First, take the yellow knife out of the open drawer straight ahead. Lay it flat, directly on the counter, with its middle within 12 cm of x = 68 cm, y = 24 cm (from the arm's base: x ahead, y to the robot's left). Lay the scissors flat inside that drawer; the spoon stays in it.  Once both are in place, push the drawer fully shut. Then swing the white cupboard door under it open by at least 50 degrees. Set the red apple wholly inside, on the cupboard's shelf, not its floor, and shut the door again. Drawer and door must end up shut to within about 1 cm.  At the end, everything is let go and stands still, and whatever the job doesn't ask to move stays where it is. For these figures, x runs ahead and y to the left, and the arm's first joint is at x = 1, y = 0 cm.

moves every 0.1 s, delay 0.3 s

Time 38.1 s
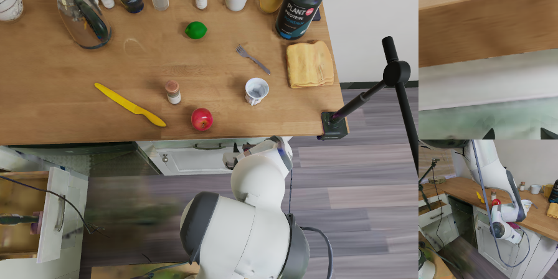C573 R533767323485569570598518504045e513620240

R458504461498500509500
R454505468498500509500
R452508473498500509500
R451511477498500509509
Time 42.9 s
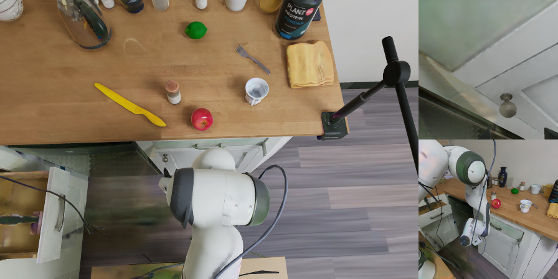C573 R458797304451558565578563502054e504644260

R491511518
R487516527
R484521532
R487522525
R488525521
R490527517
R491527516
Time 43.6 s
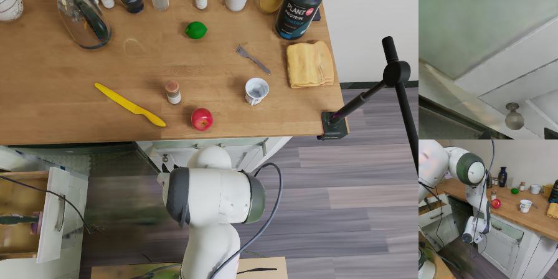C573 R455798311450557565578563504054e502645261

R493523512
R493522511
R494520511
R495519511
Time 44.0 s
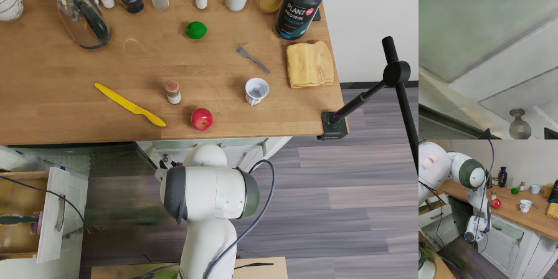C573 R452801314450557565577563504054e500649263

R495519511
R495519510
R494519510
R495518509e503520505
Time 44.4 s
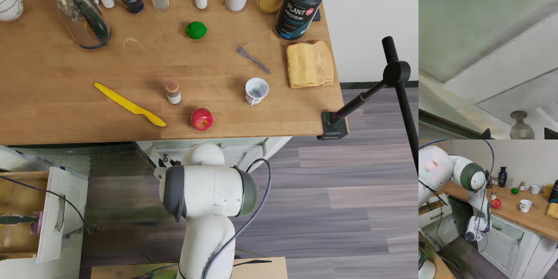C573 R451803317450557565577563504054e499652264

R497516507e504517505
R499514505
R501513504500503499500
R502512504500503499500
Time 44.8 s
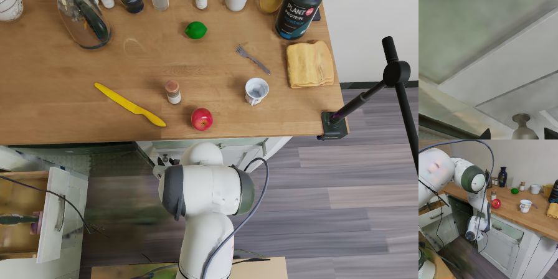C573 R449805318449558564577563504054e498653264

R502512504500503499500
R502511503
R502508502
R501505501
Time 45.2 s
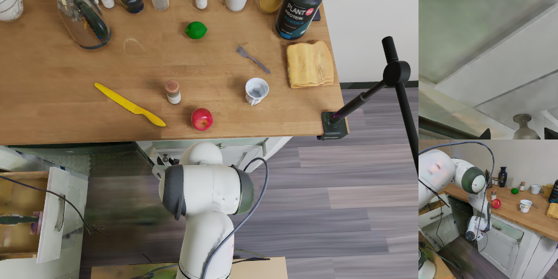C573 R449806319450558565577564502054e499655265

hold
hold
R499497500
R500497499
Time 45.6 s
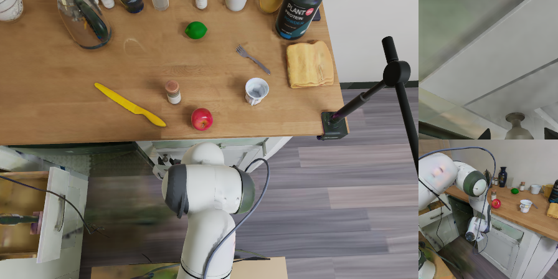C573 R449809319452558565578563502054e500657265

R500498499
R501498499
R501498499
R501498499
R501498499
R500498499
R500498499500500500460
R501498499500500500460
R501498499500500500462
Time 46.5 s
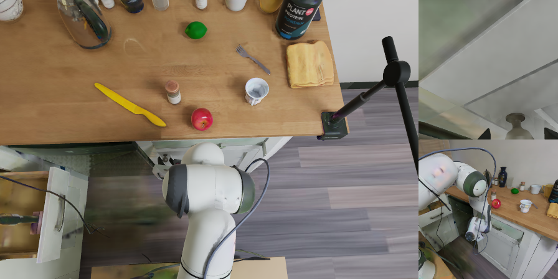C573 R449809319452558566578563502054e500658265

R502498499500500500472
R501498499500500500472
R501498499500500500472
R503499485498495500490
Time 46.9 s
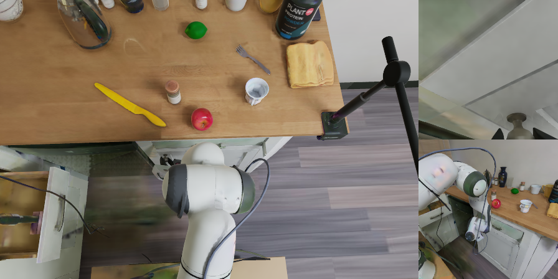C573 R449809319451558565578563502029e500657265

R505499470497490499490
R507499457495485499490
R509499451495483499490
R511499450494483499490
R512499451494483499490
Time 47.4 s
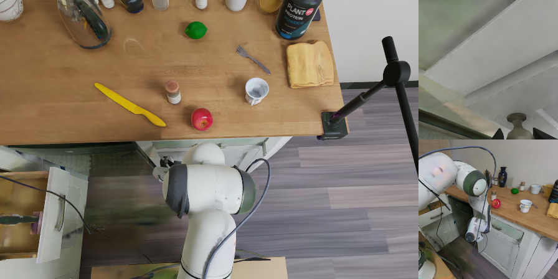C573 R449809313448559561578562506029e501656265

R513499452494482499490
R515499453494482499490
R516499454494483499490e500488496
R517499456495483498490e498489496
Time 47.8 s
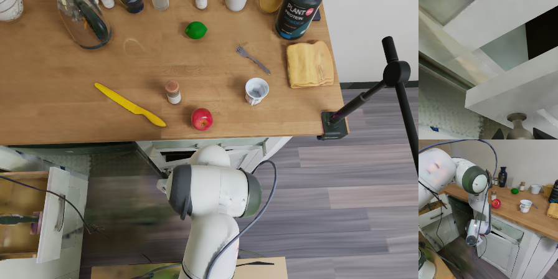C573 R452809298439563548577562516029e503653264

R518499457495483498490
R519499458494483498490
R521499459494482498490
R522499459494482497490
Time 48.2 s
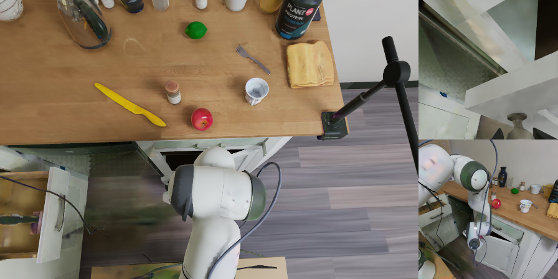C573 R457809284433566534574561526029e504650262

R523499461494482497490
R524499462495483497490
R525499463495482497490
R526499463495482497490
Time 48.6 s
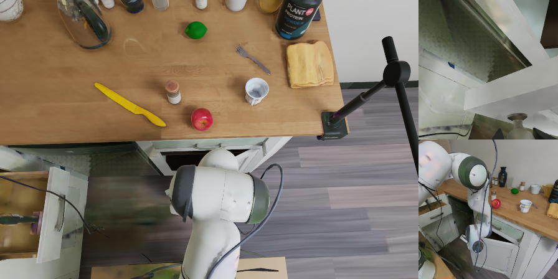C573 R464809270430569518570561536029e505648261

R528499464495482496490
R529499466495482496490
R530499467495482496490
R531499467495482496490
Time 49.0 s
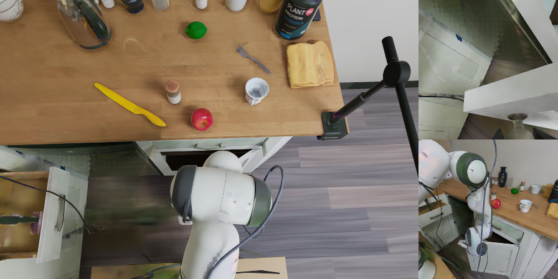C573 R472809258431572503566561545029e506646261

R532499469495482496490
R533499469495482496490
R534499471495482496490
R535499472495482496490
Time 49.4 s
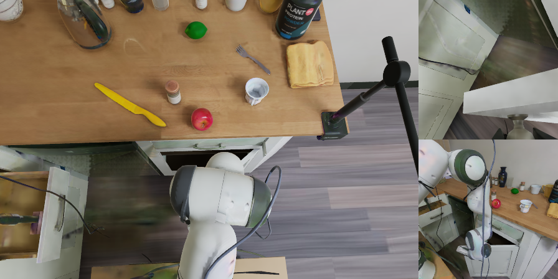C573 R482809247434575489560560553029e505645261

R533499475496483496490
R529499479496485497490
R525499483497487497490
R516499489498490499490
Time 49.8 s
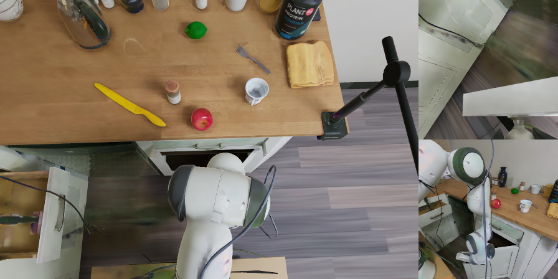C573 R493809237441577475553560560029e504645261

R514499491498492499490
R513499492498492499490
R513499492498492500490
R512499493499493500490
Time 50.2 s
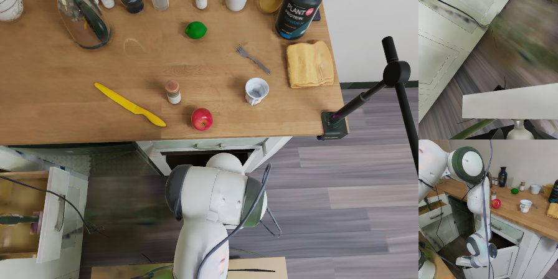C573 R499809233446578468549559564029e502646261

R511499494499493500490
R510499494499493500490
R511499494499493500490
R511499494499493500490
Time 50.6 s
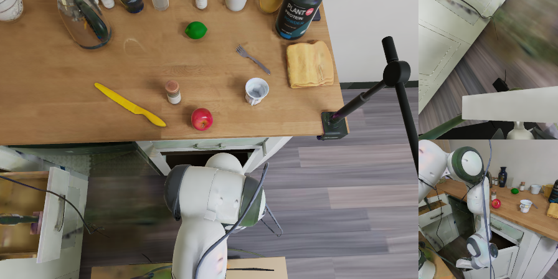C573 R502809231449579465547559565029e502646261

R508499495499494501490
R505499497499495501490e503500500
R503499498499496501490
R502499499499497502490
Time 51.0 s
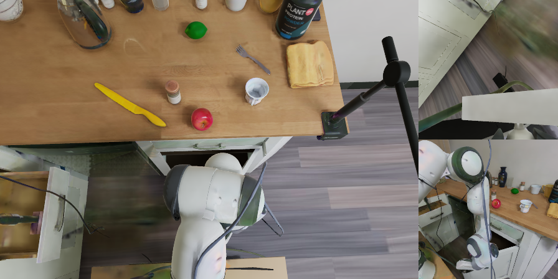C573 R505809229451579463546559567029e501646262

R500499500500498502490
hold
hold
R498499501
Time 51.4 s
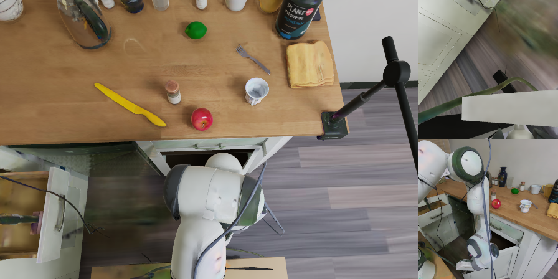C573 R506809228452579462545559567029e501646262

R496499502
R495499503
R495499503
R495499503
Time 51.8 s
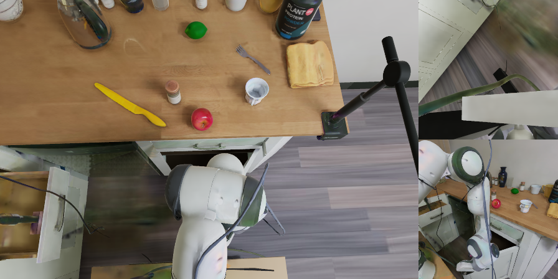C573 R507809228453579461544559568029e502646261

R495499503
R496499502
R498499501
hold
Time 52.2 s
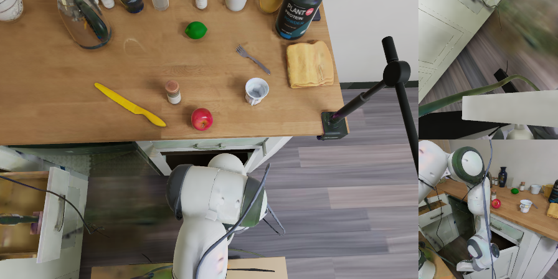C573 R506809228452579461543560568029e503646261

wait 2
R500499500500500500520
R500499500500500500520
R501499500500500500516
R505502497
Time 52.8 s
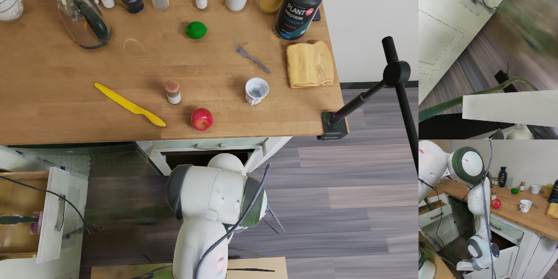C573 R505809229451578461543560568032e503646261

R505504494
R505504492
R505504494
R510494499
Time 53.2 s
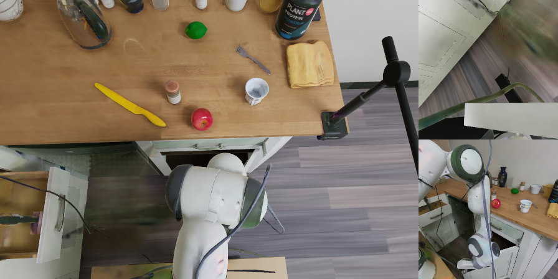C573 R504808230450578462541560568048e503645261

R513483504
R519462512
R520442520
R516428530501503499500
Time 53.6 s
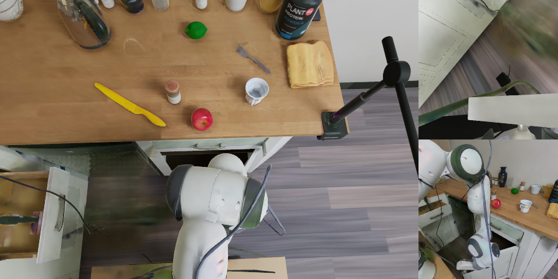C573 R507807229451578461542560568048e503643260

R509422537504506499500
R497425544509512500500e498425440
R487429548513517500500e502429434
R482433551515520500500
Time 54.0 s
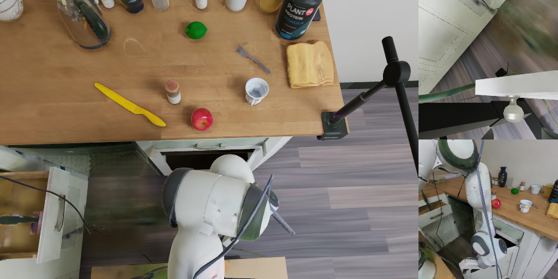C573 R516792235452579462543559569048e502632253

R480435552517521501500
R479436555518522501532
R480437556518523500532
R481438556518523500517
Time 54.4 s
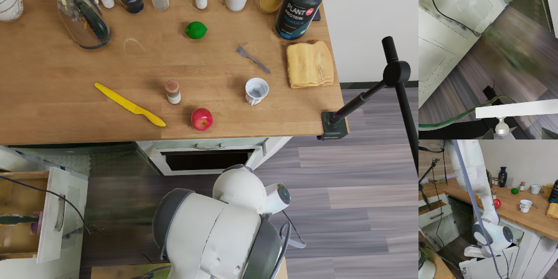C573 R515774250449584481554549569048e501614237

R482439556519523499500
R482439555519523500500
R482439554518523500500
R482439553518523500500
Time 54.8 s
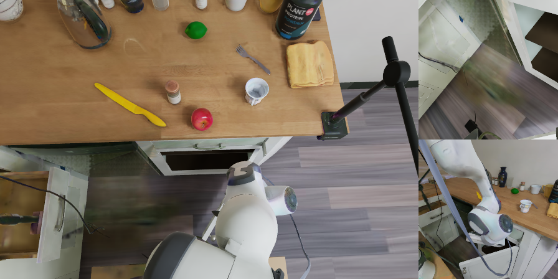C573 R511758267448585508568536564079e501603218

R482439554518522500500
R482441553518522500500
R483443552517522500500
R484449549518519500500
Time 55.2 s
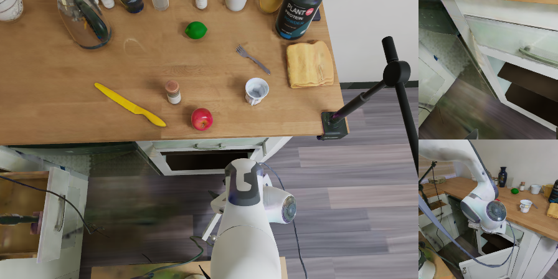C573 R509742283453581535581523554079e500598202

R485454546520517500500
R488464541520512499500
R492474536519508498500
R494482531516504498500
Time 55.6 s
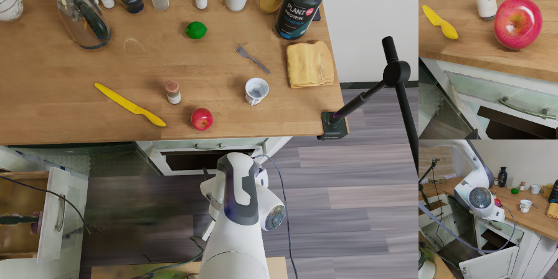C573 R505726298463572559591515538079e500596192

R495487525512502498500
R495490523511501498500
R495493522510501498500
R495495521509501499500
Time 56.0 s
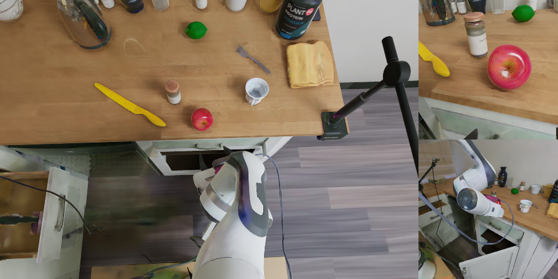C573 R503719306469561573594508533079e499596190

R496497520508501499500
R497498520508501499500
R498498520508502498500
R498498519507502498500
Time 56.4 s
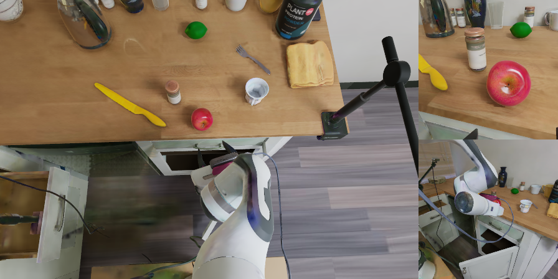C573 R502717309470554578594504533079e499596190

R498499516505501499500
R498500513503500499500
R498501511
R499501510
